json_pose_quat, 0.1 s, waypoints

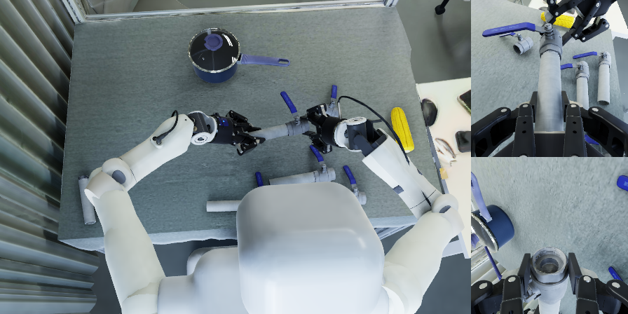R 469 -167 166, 50 43 -75, -79 -13 -60, 43. L 445 -30 173, 9 -79 -61, -96 -22 15, 33. Camera -6 54 1277, 33 -1 -94, -7 -100 -1
{"right": {"position": [0.469, -0.167, 0.166], "rotation": [0.342, -0.749, 0.562, -0.076], "gripper": 0.043}, "left": {"position": [0.445, -0.030, 0.173], "rotation": [0.325, 0.721, -0.533, 0.301], "gripper": 0.033}}

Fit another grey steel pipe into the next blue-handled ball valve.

{"right": {"position": [0.489, -0.159, 0.116], "rotation": [0.307, -0.746, 0.588, -0.060], "gripper": 0.000}, "left": {"position": [0.475, -0.022, 0.123], "rotation": [0.246, 0.650, -0.607, 0.387], "gripper": 0.000}}
